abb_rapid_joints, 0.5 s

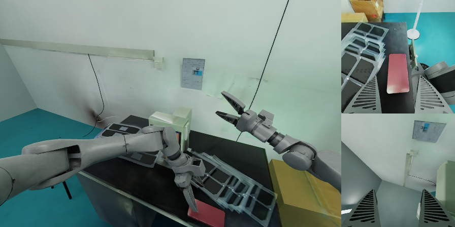R joints -79 -49 4 -98 123 -32 21, 478 -216 460, 76 61 20, 30 -6 -95, 118. L joints 18 31 79 -101 -7 34 -61, 230 -103 118, -20 -45 -87, -91 41 0, 104. Base. Camera -111 27 751, 86 -1 -51, 0 -100 1
T_ROB_R: MoveAbsJ [-78.6,-48.8,4.4,-98.1,123.1,-31.7,20.6], vmax, fine, tool0;
T_ROB_R: g_MoveTo 118.1;
T_ROB_L: MoveAbsJ [17.8,31.0,79.4,-100.7,-6.7,34.4,-61.4], vmax, fine, tool0;
T_ROB_L: g_MoveTo 104.5;
Set_base [0.0,0.0,0.0];

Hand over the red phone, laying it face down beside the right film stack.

Stop;
